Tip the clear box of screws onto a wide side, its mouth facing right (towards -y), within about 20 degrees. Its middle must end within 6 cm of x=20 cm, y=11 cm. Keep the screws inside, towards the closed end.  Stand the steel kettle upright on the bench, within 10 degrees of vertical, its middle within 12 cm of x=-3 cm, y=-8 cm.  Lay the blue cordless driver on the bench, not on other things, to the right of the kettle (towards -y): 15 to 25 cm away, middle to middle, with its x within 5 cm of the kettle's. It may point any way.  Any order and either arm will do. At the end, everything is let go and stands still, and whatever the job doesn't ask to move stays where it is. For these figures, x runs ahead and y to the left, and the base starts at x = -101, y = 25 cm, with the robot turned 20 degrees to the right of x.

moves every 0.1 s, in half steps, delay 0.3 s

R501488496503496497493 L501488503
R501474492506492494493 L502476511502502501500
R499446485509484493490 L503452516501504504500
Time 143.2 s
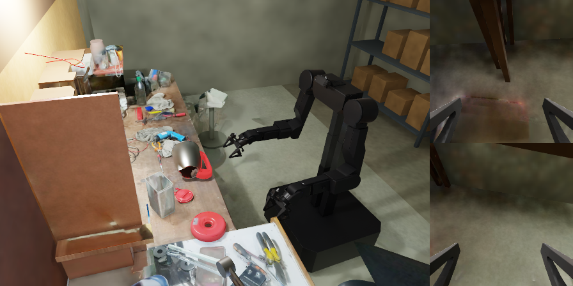C534 R518798653418553478466487593099e627776700 L567801523427555460463517591099e678775560

R492416480511478493494 L502432518502504507500
R483392475512474496490 L508422518502506507500
R487390470515472495494 L514418515501506504500
R492394469515472493491 L519416513499504504500
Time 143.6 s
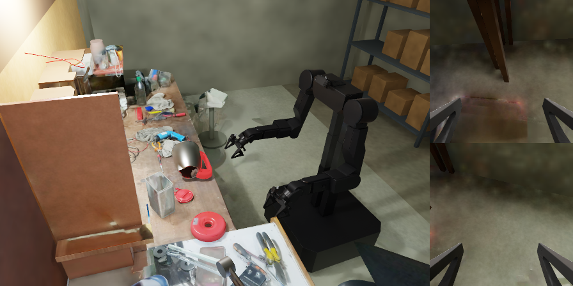C534 R521797652427564476458485589088e624774702 L567796525426555462464516592099e679775560

R494396470514472490494 L515414516499504508500
R493398472516472491490 L512414519499504508500
R492398474515472493493 L515414518500504506500
R495402473516472491490 L511410517500506506500
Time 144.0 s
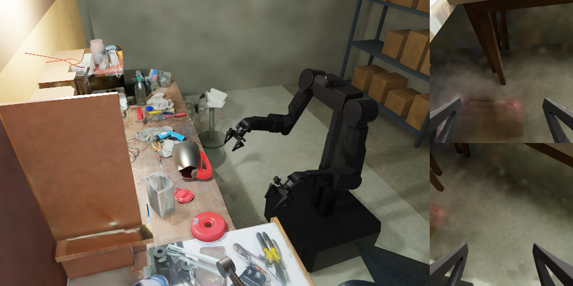C534 R522782647441575471439482577077e611769705 L568781528424554465467514593099e679775559

R495406473517474489494 L510406514499506508500
R495406473517474489491e365350581 L504400512499504510500
R491414488525472490494e359304598 L502394513499504510500
R489420502531472492490 L503396516498506510500
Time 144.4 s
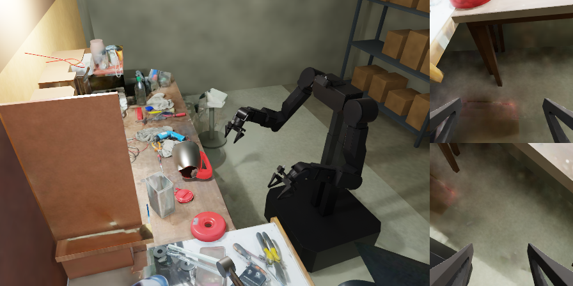C534 R523765641457585468422483561064e594759706 L571768532422554469470511595099e679774558

R492422487524474487494 L506398513498506512500
R500428477523474485491e425324494 L507400515498504510500
R492428487524476487494 L507402515499504510500
R482422498523478489490 L505398517498506512500
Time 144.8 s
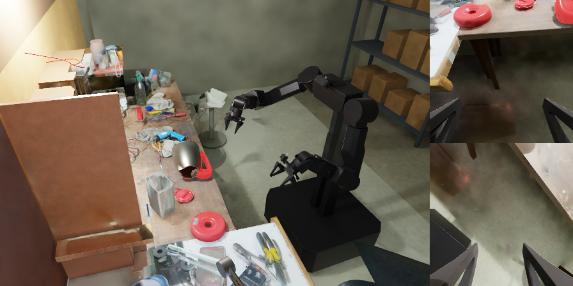C534 R524748636473592471410487541052e570726718 L572752535420553472473509596099e674773555

R487424489521478484494e471334458 L508400513499504510500
R488430487524480487495e480340448 L508408513499504510500
R484430486522482493500 L508414513499504510500e463468450
R492450480513486492500 L509434512497502508500e477468447
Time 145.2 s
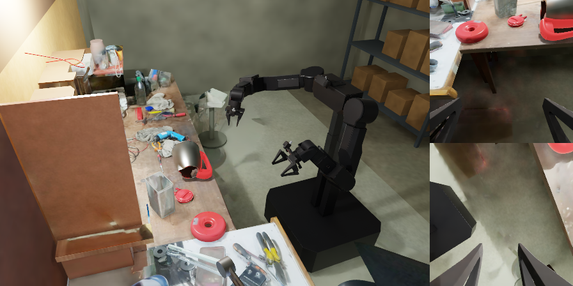C534 R526734631492598480402496519040e559695713 L573737539417551476476507597099e667771551

R492466487511490493500 L506448513492506504500
R493482495508496496500e504452472 L501472515497506503500
R491488497e504472484 L500484513
R498492495 L500494511
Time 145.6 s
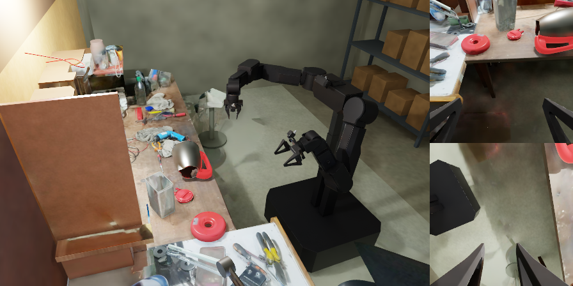C534 R526722628502600490400503506038e557672705 L575723539415548476476506597099e661766544

R500494494 L500494511
R501494492 L500494511
R501494492 L500494511
R501494492 L500494511
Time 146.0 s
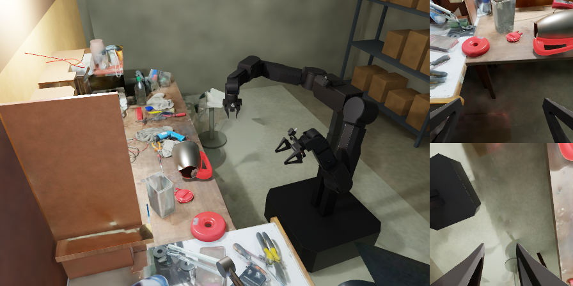C534 R525721629502600494400503505038e557667702 L575722539415547476477506597099e660765542

R501494492 L502496507
R501494492 L501496504
R502492494
R501494498
R500496500
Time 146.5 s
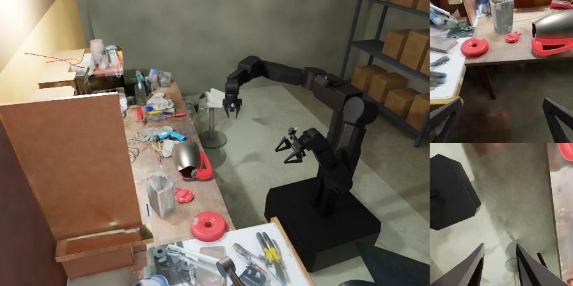C534 R525721628503600494400503505038e557667702 L575721540414546477477507597099e660765542

hold
hold
B504497504
B508495508
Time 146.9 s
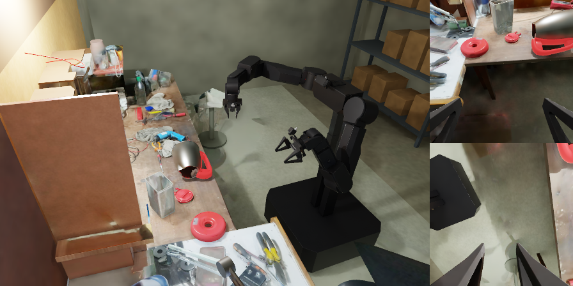C534 R525721628503600494400503505038e557667701 L575721540414546477477507597099e660765542

B513492511
B516490512
B517489512
B518489512
B518489512
B518489512
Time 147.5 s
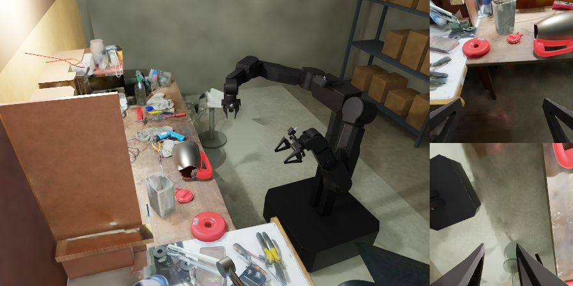C534 R522720625503600494400503503038e553666699 L574721539415546475476507597099e658765542

B518489512
B517489512
B517489512
B517489512
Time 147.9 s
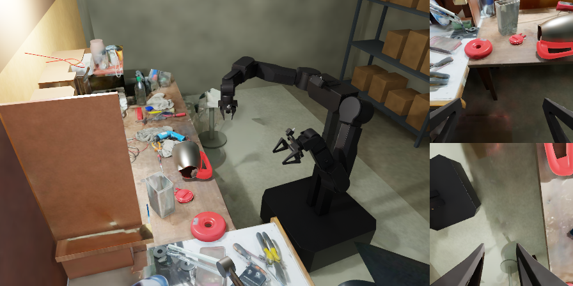C534 R518720623503600494400503501038e548666697 L572721538415546473474507596099e656765543

B517489512
B517489512
B517489512
B518489512
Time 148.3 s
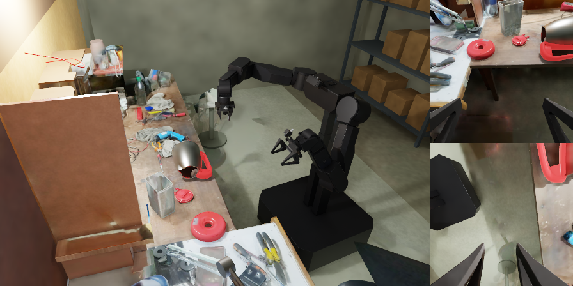C534 R514720619503600494400503498038e541666695 L570721535416546471471507595099e654765543

B518489512
B518488512
B518488512
B517488512
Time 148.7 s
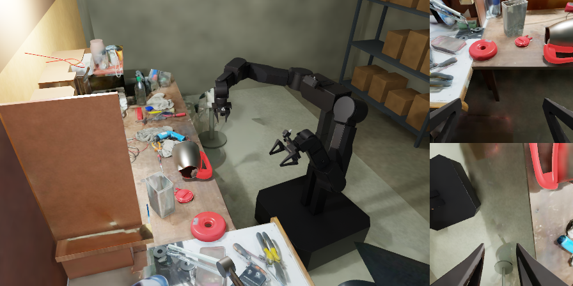C534 R510720616503600494400503496038e535666692 L568721534417546469469507595099e652765543

B517489512
B517489512
B517489512
B517489512
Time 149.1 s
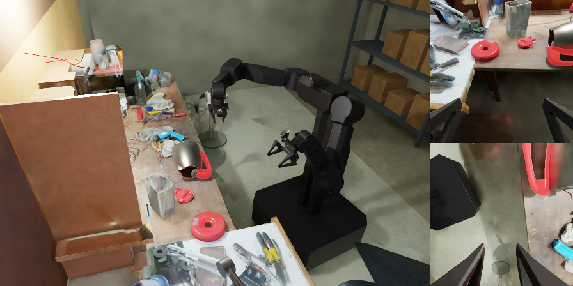C534 R506720613503600494400503493038e529666689 L566721532418546467466507594099e649765543

B518489512
B518489512
B518489512
B517489512
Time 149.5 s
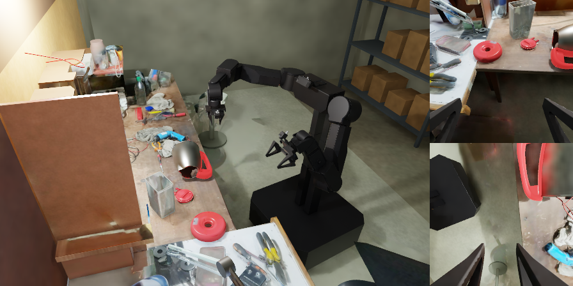C534 R502720609503600494400503491038e523666686 L564721530419546465464507593099e647765543

B517488512
B517488512
B517488512
B517489512
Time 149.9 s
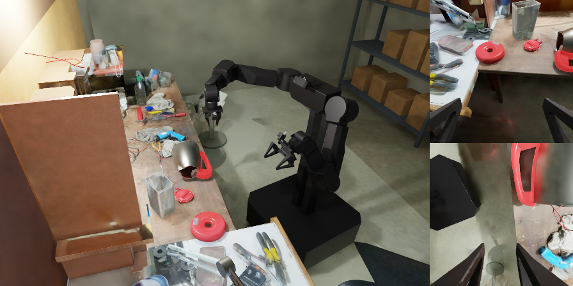C534 R498720605503600494401503488038e518666683 L562721528419546463462507592099e645765543

B518489512
B518489512
B518489512
B517489513
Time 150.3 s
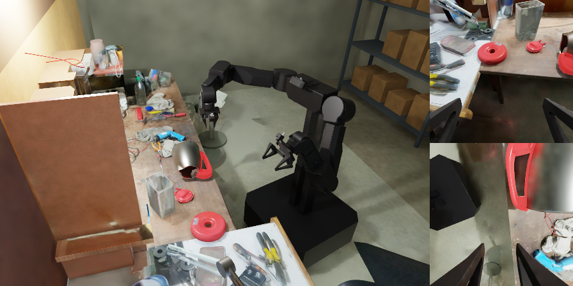C534 R494720602504600494401503486038e512666680 L560721526420546461459507591099e643765544

B517489512
B517489512
B517489512
B517488512
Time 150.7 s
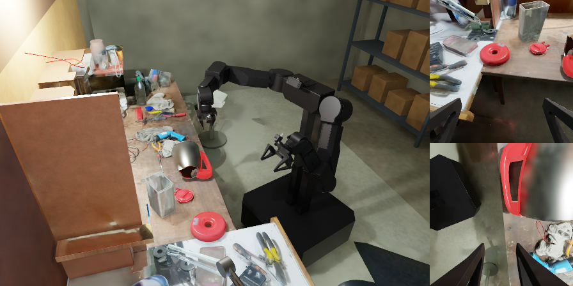C534 R491720598504600494401503484038e507666677 L559721524421546459457507590099e641765543

B517488513
B517488512
B517489512
B517489512
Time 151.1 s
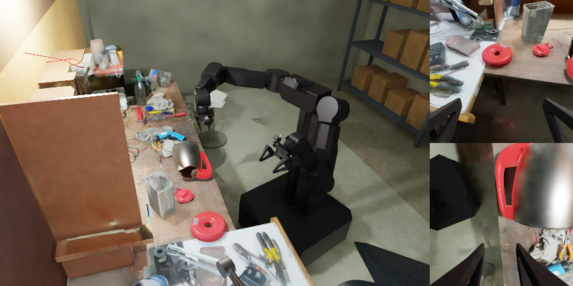C534 R487720594504600495402503481038e501666673 L557721521422546457455507589099e638765543

B517489512
B518489512
B518488512
B518488512
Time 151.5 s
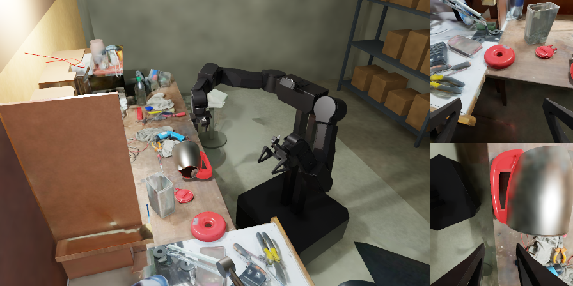C534 R484720591504600495402503479038e496666670 L555721520423546455453507588099e636765543

B517488512
B517489512
B517489512
B517489512
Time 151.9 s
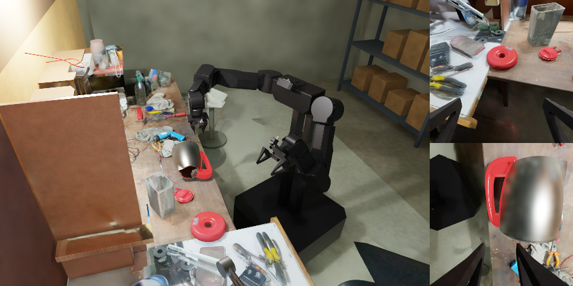C534 R480720586504600495403503476038e490666665 L553721517425546453450507586099e634765543

B517489512
B517489512
B517489512
B517488512
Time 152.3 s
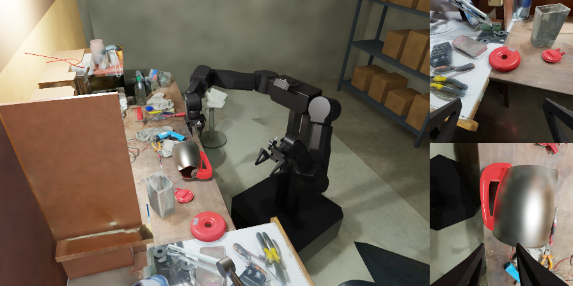C534 R477720582504600495404503473038e485666662 L552721515426546451448507585099e632765543

B517488512
B517488513
B517489513
B517489512
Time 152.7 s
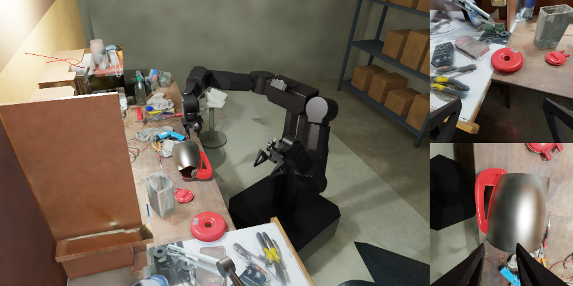C534 R474720578504600495404503471038e480666658 L551721512427546449446507584099e629765543

B517489512
B517489512
B517488512
B517488512
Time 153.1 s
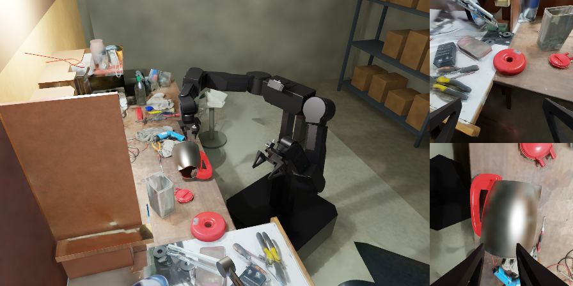C534 R471720573505600495405503468038e474666653 L549721510429546447444507582099e627765542

B517488512
B517489512
B517489512
B517489512
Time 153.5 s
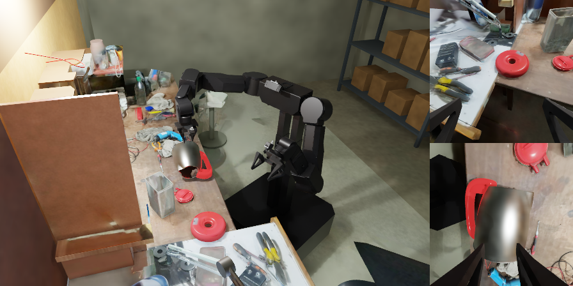C534 R468720569505600495406503466038e470666649 L548721508430546446442507581099e625765542

B517489512
B517488512
B517488512
B517488512
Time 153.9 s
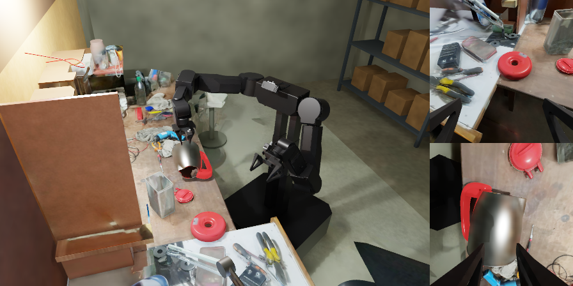C534 R465720564505600495407503464038e465666645 L547721505431546444440507579099e623765541

B518488512
B518489512
B517489512
B517489512
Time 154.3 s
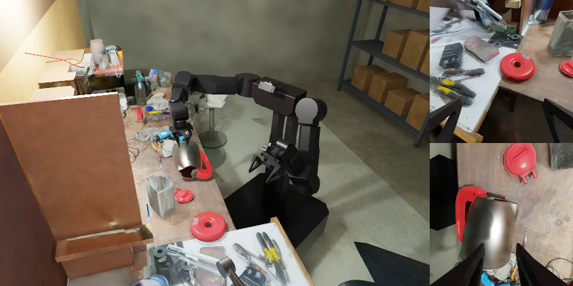C534 R462720560505600495408503461038e460666640 L545721503433546442438507578099e621765541

B517489512
B517488512
B517488512
B517488512
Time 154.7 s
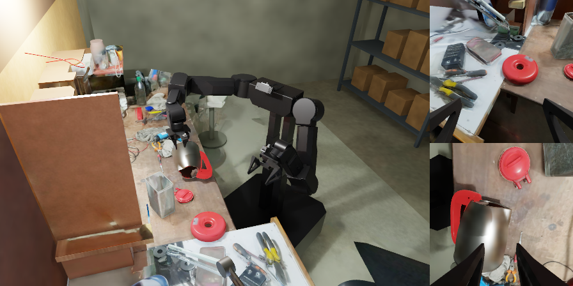C534 R460720556505600496409503459038e456666636 L544721501434546441436507577099e619765540

B517488512
B517489512
B517489512
B517489512
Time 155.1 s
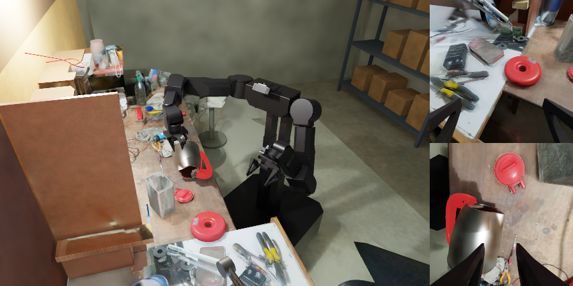C534 R457720551505600496410503457038e451666631 L543721498436546439434507575099e616765540

B517489512
B517489512
B517488512
B517488512
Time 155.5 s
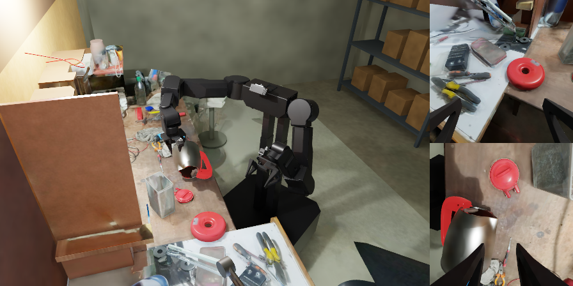C534 R455720546505600496411503455038e447666626 L542721495437546437432507573099e614765539

B517488512
B517488512
B517489512
B517489512
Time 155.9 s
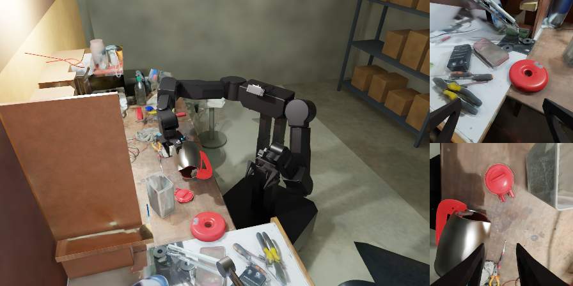C534 R453720541505600496412503452038e442666621 L541721493439546436430507571099e612765538

B517489512
B517489512
B517489512
B517489512
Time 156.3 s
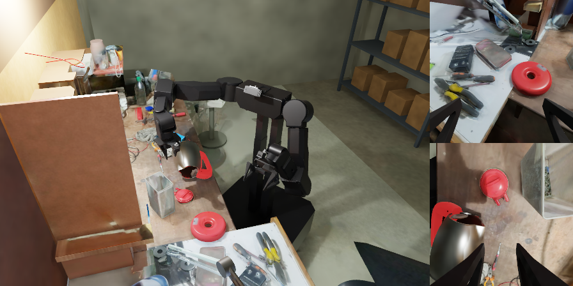C534 R451720537505600496413503450038e439666616 L540721490440546434429507570099e610765537

B517489512
B517489512
B517489512
B517489512
